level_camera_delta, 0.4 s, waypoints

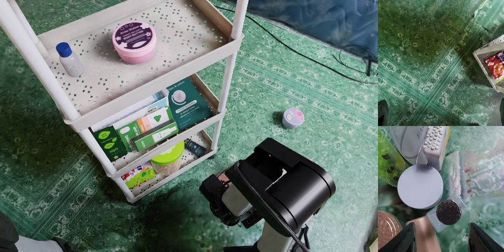R 195 833 211, 52 78 35, 53 3 -85, 46. L -442 456 285, -1 89 46, 100 -2 6, 98. Camera 945, 0 87 49, 100 0 0

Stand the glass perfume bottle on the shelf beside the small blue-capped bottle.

R529522492492498491499 L500500500500500500501
